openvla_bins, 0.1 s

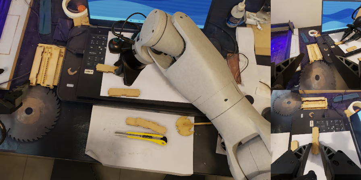R -54 -62 818, -47 22 85, 17 -93 33, 26. L -303 -32 704, 33 -49 81, 92 36 -16, 82. Camera 807, 0 -33 -94

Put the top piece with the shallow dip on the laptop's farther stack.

129 128 126 128 128 128 86 128 128 128 128 128 128 255
